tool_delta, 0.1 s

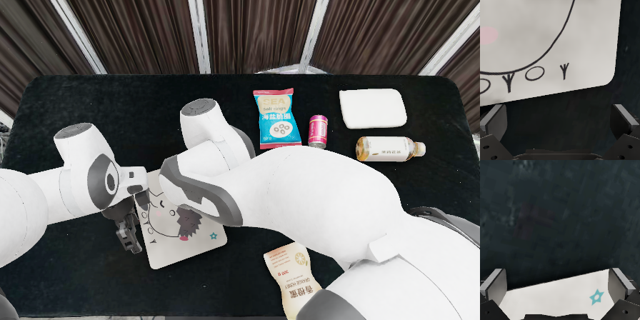R -43 839 199, 10 92 -38, 31 -39 -86, 85. L -259 835 125, 16 87 -47, 30 -50 -81, 85. Camera 874, 0 93 37, 100 0 0

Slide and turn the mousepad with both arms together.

R529479489500505480500 L541513506501511484500
